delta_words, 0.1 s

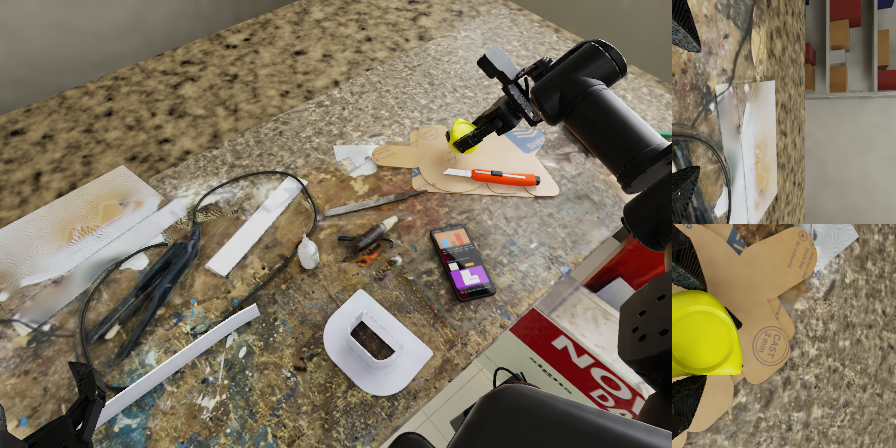R 297 694 714, -40 85 34, 63 -1 77, 74. L -445 629 154, -59 26 76, 79 1 61, 95. Camera 748, 0 83 56, 100 0 0

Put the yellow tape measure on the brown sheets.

R right 46 up 6 away 21 tipnear 1 cw 11 close 11
